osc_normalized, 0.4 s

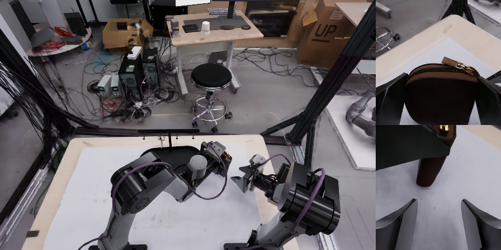R 285 -219 44, 66 72 -22, 73 -68 -2, 55. L 346 -155 93, 73 -68 -9, -69 -73 0, 78. Camera -92 -13 809, 65 0 -76, -1 -100 -1

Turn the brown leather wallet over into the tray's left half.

[0.024, 0.121, -0.019, 0.226, 0.222, -0.005, -0.11, 0.004, -0.001, 0.012, -0.006, -0.013, 0.003, 0.12]
